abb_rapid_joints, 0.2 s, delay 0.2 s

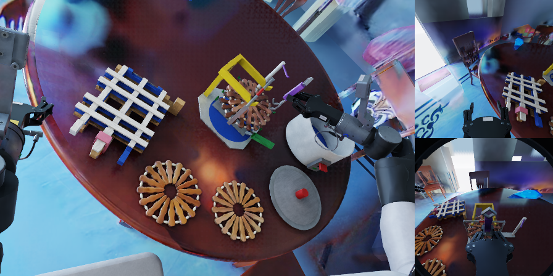R joints -1 57 13 -74 37 11 60, 497 -429 225, 73 58 -37, 62 -78 0, 18. L joints 8 18 3 -126 -23 60 8, 465 219 177, 81 -11 -58, -15 -99 -2, 70. Camera 136 197 697, 38 -51 -77, -22 -86 46
T_ROB_R: MoveAbsJ [-1.3,57.1,13.3,-74.0,36.7,10.9,60.2], vmax, fine, tool0;
T_ROB_R: g_MoveTo 17.9;
T_ROB_L: MoveAbsJ [8.0,17.8,2.8,-126.2,-23.2,60.1,7.6], vmax, fine, tool0;
T_ROB_L: g_MoveTo 70.4;

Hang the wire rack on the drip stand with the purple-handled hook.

T_ROB_R: MoveAbsJ [8.3,59.2,7.5,-66.6,34.4,14.2,60.1], vmax, fine, tool0;
T_ROB_R: g_MoveTo 0.0;
